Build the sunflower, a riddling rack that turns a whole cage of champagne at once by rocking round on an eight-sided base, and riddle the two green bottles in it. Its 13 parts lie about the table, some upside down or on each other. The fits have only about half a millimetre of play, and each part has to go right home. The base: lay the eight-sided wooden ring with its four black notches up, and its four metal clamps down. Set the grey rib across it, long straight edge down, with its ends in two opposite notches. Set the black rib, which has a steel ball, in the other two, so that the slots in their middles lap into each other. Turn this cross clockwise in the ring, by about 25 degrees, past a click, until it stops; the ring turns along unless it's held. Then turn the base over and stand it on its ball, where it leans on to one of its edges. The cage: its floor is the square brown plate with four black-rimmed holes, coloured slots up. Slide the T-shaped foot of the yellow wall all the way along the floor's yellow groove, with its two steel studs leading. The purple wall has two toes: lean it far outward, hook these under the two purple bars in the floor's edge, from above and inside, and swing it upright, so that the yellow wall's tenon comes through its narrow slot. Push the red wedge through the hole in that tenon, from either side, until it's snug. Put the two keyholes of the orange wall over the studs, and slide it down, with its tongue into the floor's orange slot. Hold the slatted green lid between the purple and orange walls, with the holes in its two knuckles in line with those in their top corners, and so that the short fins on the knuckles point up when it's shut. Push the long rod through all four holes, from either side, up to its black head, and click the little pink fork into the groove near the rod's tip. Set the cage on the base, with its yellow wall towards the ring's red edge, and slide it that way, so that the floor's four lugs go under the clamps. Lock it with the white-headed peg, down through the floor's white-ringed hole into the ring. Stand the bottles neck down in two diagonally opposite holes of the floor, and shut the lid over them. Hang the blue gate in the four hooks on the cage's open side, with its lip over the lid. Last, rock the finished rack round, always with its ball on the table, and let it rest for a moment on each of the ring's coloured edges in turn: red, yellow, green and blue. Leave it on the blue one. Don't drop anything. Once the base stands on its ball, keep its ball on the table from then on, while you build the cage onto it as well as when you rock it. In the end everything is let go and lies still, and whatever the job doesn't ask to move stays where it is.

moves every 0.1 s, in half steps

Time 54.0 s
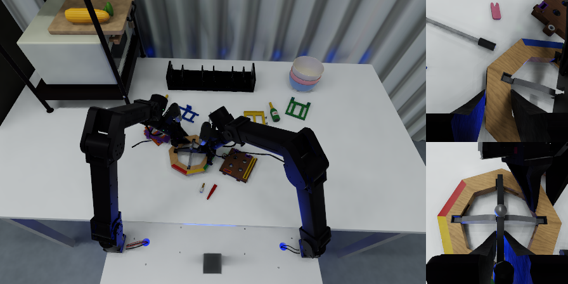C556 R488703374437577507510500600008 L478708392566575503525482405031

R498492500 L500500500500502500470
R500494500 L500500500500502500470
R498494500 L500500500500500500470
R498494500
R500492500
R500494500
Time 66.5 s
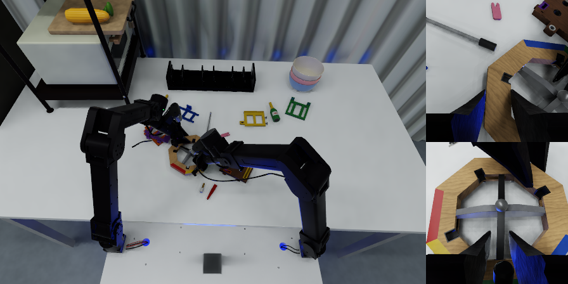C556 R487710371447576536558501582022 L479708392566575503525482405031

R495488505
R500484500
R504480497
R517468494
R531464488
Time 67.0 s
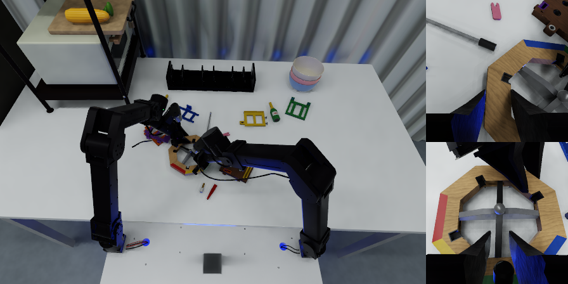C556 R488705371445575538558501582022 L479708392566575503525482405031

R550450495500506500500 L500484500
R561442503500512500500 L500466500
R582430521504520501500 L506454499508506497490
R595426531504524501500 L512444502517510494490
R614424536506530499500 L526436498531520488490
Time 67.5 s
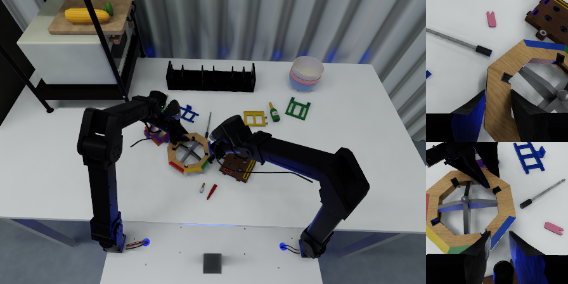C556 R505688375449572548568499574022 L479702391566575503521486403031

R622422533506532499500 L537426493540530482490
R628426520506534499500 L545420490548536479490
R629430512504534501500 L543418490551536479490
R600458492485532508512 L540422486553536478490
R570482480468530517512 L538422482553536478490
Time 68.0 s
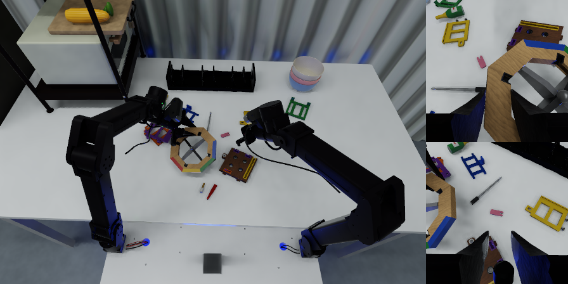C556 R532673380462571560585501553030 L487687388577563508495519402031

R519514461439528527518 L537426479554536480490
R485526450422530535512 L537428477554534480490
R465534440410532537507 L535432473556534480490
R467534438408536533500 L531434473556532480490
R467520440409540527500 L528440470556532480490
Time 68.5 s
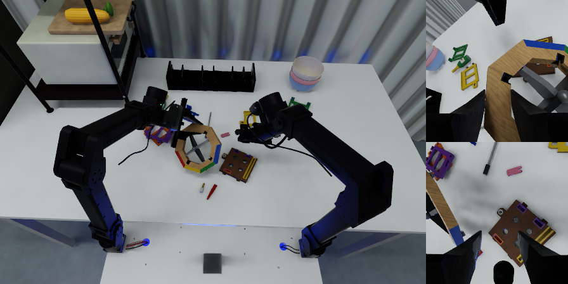C556 R528678370453585522588544516044 L493675381587549509477556420031

R469512440408542523500 L528444468558532482490
R469500440408544519500 L525448464558532482490
R471494441405546515500 L525450462558530482490
R472484447404546510500 L520454459560530479490
R475478451406546503500 L518456457560528479490
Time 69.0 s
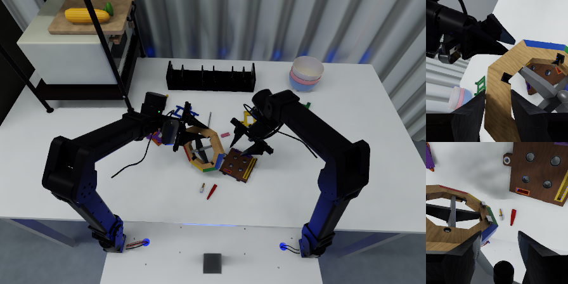C556 R521678359442579481576545454044 L498667371594534504471585455031

R478476459413544500500 L516456455560528479490
R481474464419540497500 L516458453562526479490
R486478476439530497500 L512462456556524482490
R491482481455520496500 L509466462550520483490
R498488486475510497500 L505474481533510489490
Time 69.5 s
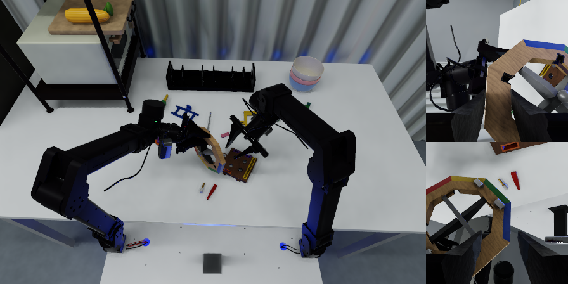C556 R517674355435566462562516423044 L500662361597522496478597493031

R501494490486506498500 L503480495519504493490
R501496492492502497500 L503484504510500497490
R501498494493502497500 L501486504508500497490
R503498493494500499500 L501486504508498497490
R503498492 L501486504508498497490
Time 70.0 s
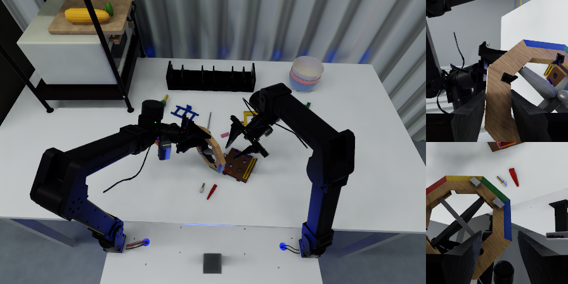C556 R517673354435565461561513422044 L500661360598520495480598498031

R501498494 L501490504
L501496504
hold
hold
hold
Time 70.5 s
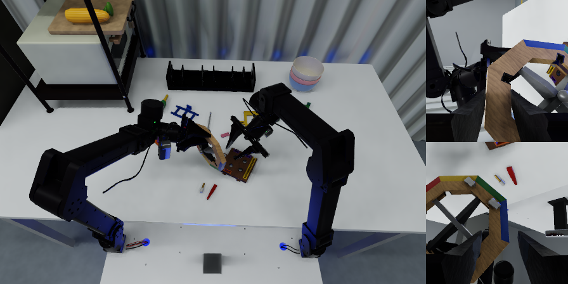C556 R517673354435565460561512421044 L500660360598520496480598499031

hold
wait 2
R487512494502500502500
R476520487
R476518489504500501500
R479512493
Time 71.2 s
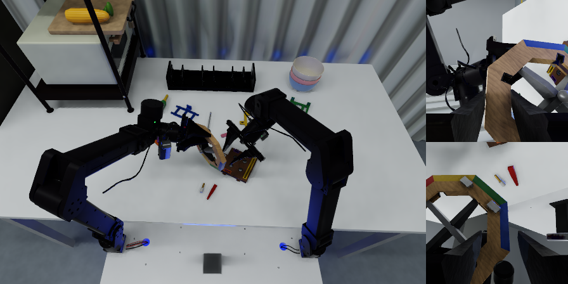C556 R513676352435565460561513422044 L500660360598520496480598500031

R483512494505502503500
R483514492
R485510494
R490506497
R490506497
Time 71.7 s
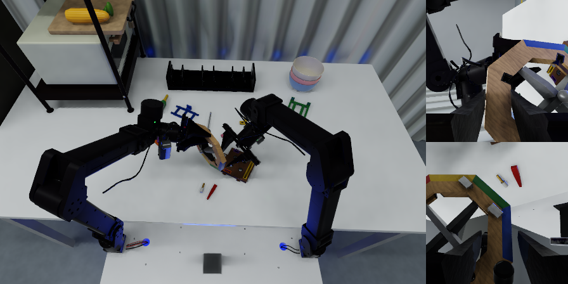C556 R510679350434565461561515422044 L500660360598520496480598500031

R489506495
R489508493
R491506495
R494504499
hold
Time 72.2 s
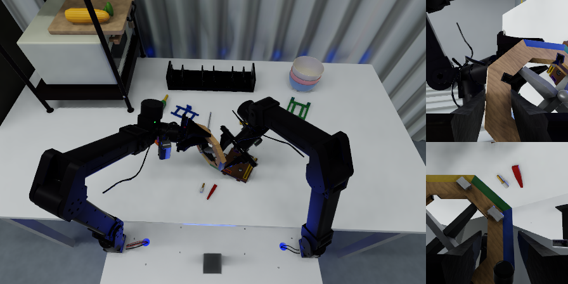C556 R509680350434565461561515422044 L500660360598520496480598500031

hold
hold
hold
R500498500502500502460
R500498500502500502460
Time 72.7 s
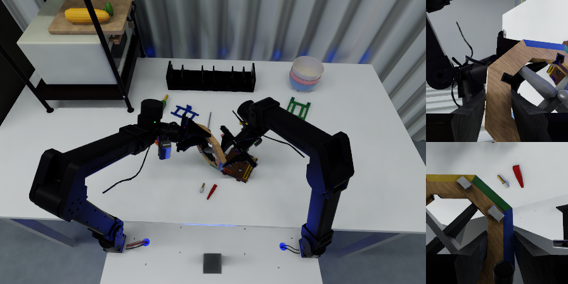C556 R509680349434565461561515422031 L500660360598520496480598500031

R500500500500500502469
R500500500500500502471
R500498500500500502471
R498498502500500500471
R498498502
R500498500
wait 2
L500500500500500500514
L500500500500500500513
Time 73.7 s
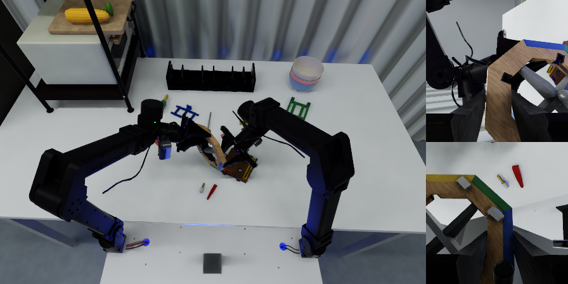C556 R509680349434565461561515422030 L501659360598519496481598500036

L500500500500500500511
L500506500
L500506500
L500506500
L500506500
L474500502
L450496503
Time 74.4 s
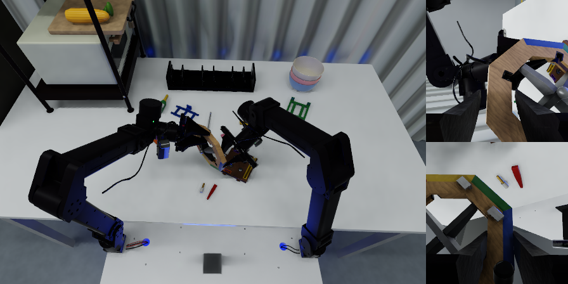C556 R509680349434565461561515422030 L498659361598520497480598499042

L434490507493488507500
L435486511490476514500
R493508507517488504490 L426490523481450521500
R486518514533476505490 L416496534475428526500
R480526519545464504490 L402496534469412523500
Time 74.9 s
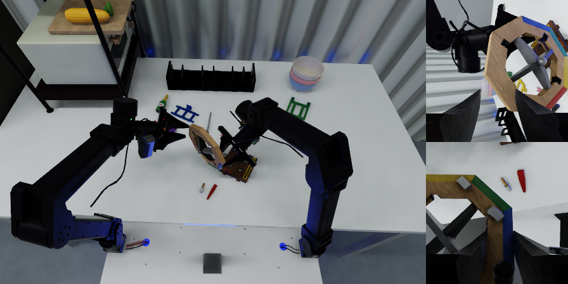C556 R507682350436568463567524429030 L480656366590533527471594480042

R479530523551460503490 L393496531468406517500
R479530525553460505490 L382496521471402508500
R480530527553460505490 L375494514476400501500
R478528529553458503490 L366492499483400494500
R476526530551456503490 L361488489488400490500
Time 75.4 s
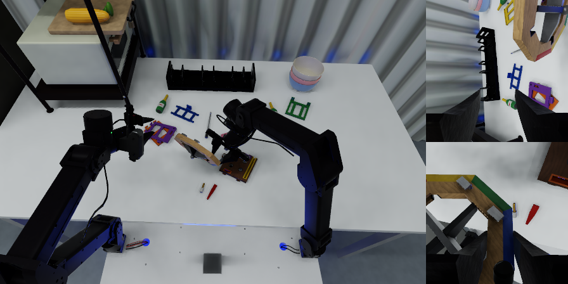C556 R502688355445578471582546467030 L453654368548545575497586450042

R476524530551456503490 L367486476494406485500
R474524532551456503490 L374486469499412482500
R473522534553458501490 L405490471502432486500
R471520534553458501490 L430490476505450489500
R471518534550456499490 L464492487503474493500
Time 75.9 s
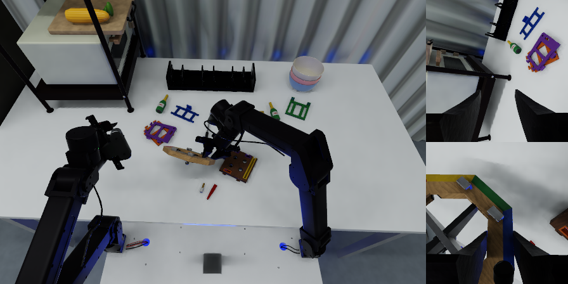C556 R496693360451586483585551514030 L431652362506544590531584457042

R469516535550456499490 L485494496504488497500
R469516535550456497490 L496494501
R467512535550456497490 L498492500
R463510536550456497490 L498490500
R463510536550456497490 L498490502
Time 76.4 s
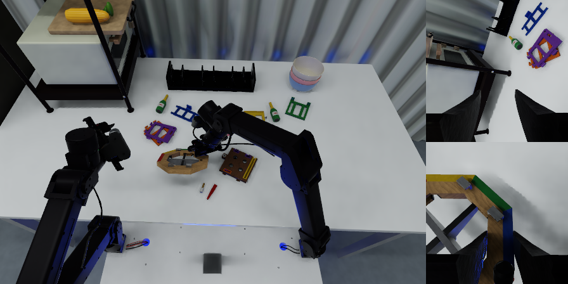C556 R489696366456590498573537558030 L429652361504544590533584458042

R463508536550456495490 L498492502
R461506536550458493490 L500494502
R458504534551458493490
R458502532551458493490
R458498532549458491490
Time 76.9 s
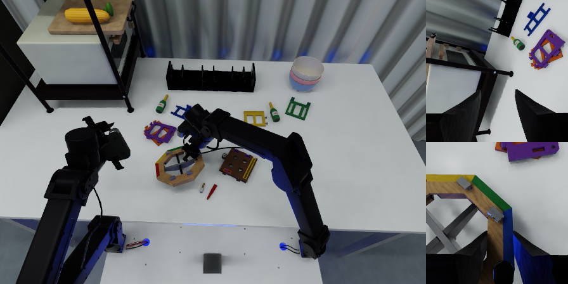C556 R481698371459590514547508588030 L429651362504542590533585459042

R456496534549460491490
R460496532547464489490
R463494527543468490490
R477494519527482494490
R488496516514494500490
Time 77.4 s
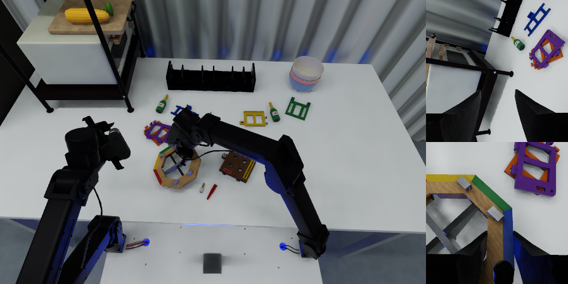C556 R474697375460588527523482596030 L430651362504542591533585459042

R496498515506502501490
R498498512506504501490
R498498512504504501490
R498498512
R497500508
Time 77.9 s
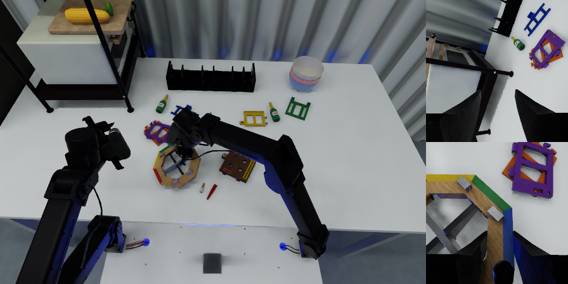C556 R473697376460587528523480595030 L430651362504542591533585459042

R499498506
R499498504
hold
hold
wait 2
R500508500
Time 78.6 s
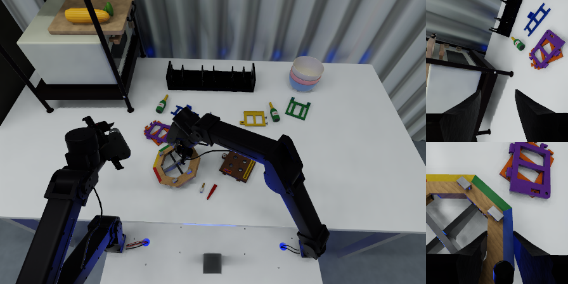C556 R473697377459587529524479595030 L430651362504542591533585459042

R500514500
R500520500
R502522498
R502516498
R502514498
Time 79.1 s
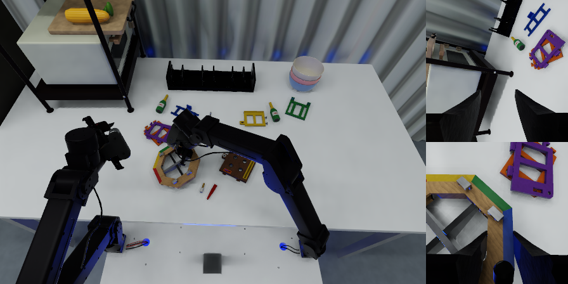C556 R473699377459586530524479595030 L430651362504542591533585459042

R500518498
R502516498
R502512498
R502506498
R502504498
R502504498
R502504498
R502504498
R502504498
R502504498
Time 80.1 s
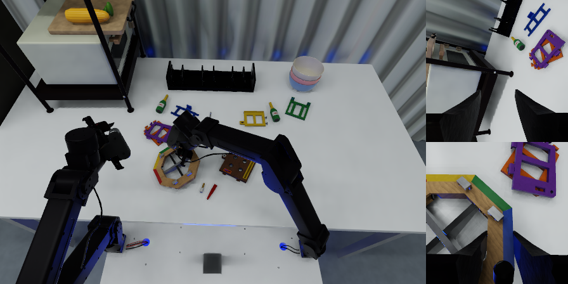C556 R473701377459586529524479595030 L430651362504542591533585459042

hold
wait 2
R500500498502500500516
R500500498502500500516
R500498500502500500514
hold
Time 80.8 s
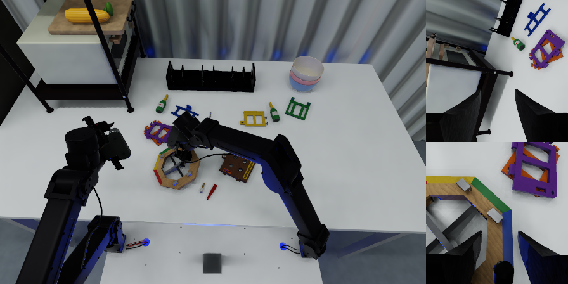C556 R472702377459586530524479595044 L430651362504542591533585459042

hold
hold
hold
R515480490
R526460482
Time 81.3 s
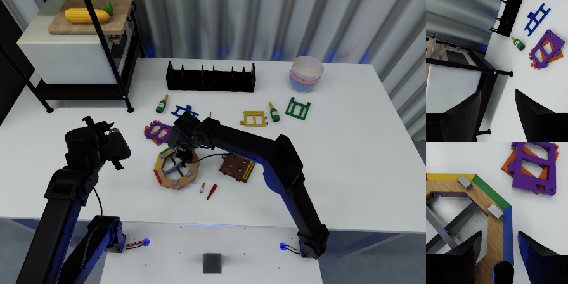C556 R474700376460586530524479595044 L430651362504542591533585459042

R549452489493506491491
R567460501488510484491
R613488510473520467494
R644502516462528459500
R651534509458530458500
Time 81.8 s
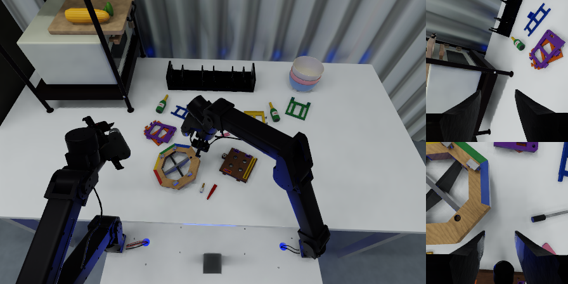C556 R495692378479596520534488593036 L430651362504542591533585459042

R645566494458528458500
R607564485465520467500
R577546485474514475500
R539524490486508488500
R517512494493504495500
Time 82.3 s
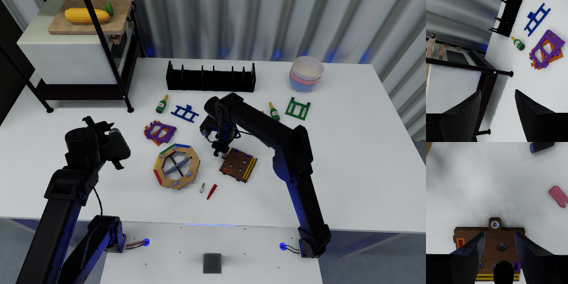C556 R514702377499600502545498590036 L430651362504542591533585459042

R505506495
R503506495
R501504496
R502504498
R502504498
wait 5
R499516496
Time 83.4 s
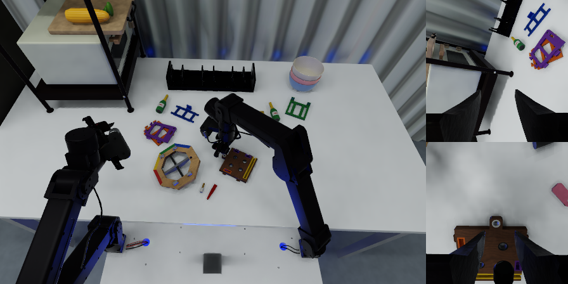C556 R515703376500600501545499589036 L430651362504542591533585459042

R499530494
R497530496
R494522499
R492518501
R494518499
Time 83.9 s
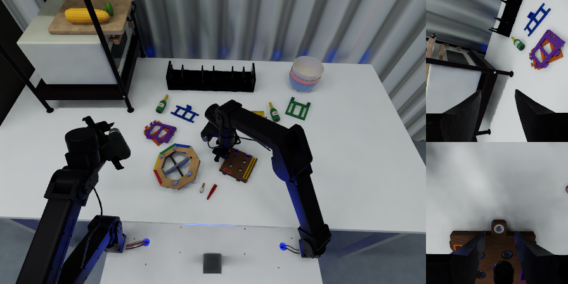C556 R516709375501600500545500589036 L430651362504542591533585459042

R494514499
R494514501
R494514501
R496516501
R496514501
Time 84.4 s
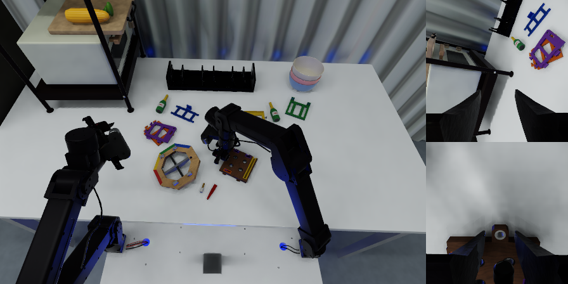C556 R515712375501600500545500589036 L430651362504542591533585459042

R496508501
R496504501
hold
hold
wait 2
R498500498500498500464
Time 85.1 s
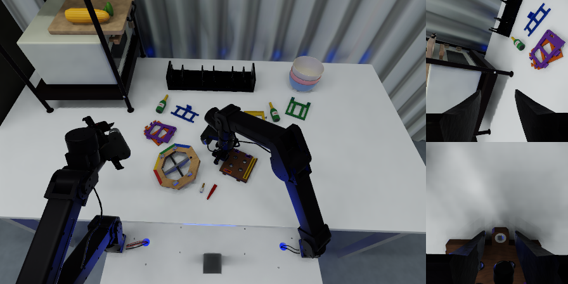C556 R515713375500600500545500589029 L430651362504542591533585459042

R498500500500498500464
R500500500500500500478
R500500500500500500481
R500500500500500500481
R500500500498500500481
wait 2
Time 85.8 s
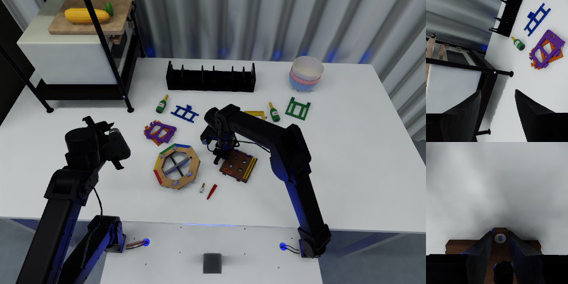C556 R515713375501600500545500589020 L430651362504542591533585459042

hold
hold
R502480500500504502490
R506460499500510502490
R522460497500530500490
R538464497502548500490
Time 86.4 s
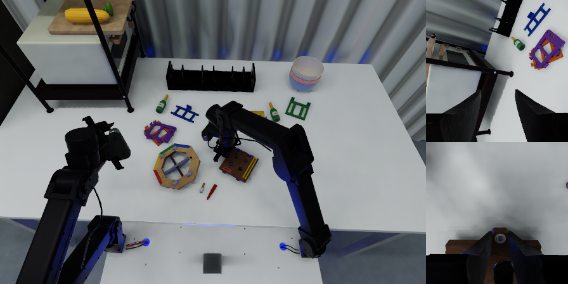C556 R516709374499600500554501584020 L430651362504542591533585459042

R548478493500560498490
R550488493500564498490
R547490491502566498490
R545490492502568500490
R545490492502568500490
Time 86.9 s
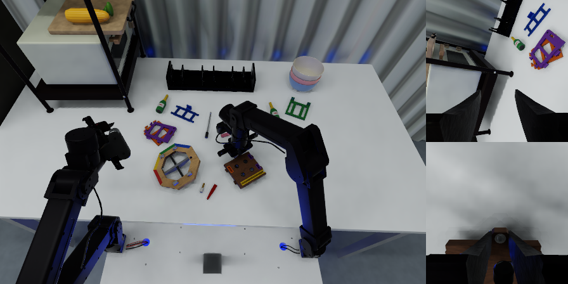C556 R527707372500600498587501549020 L430651362504542591533585459042

R547492491502568500490
R545494490502568500490
R545494488504568499490
R544494486504568497490
R544496486502566498490
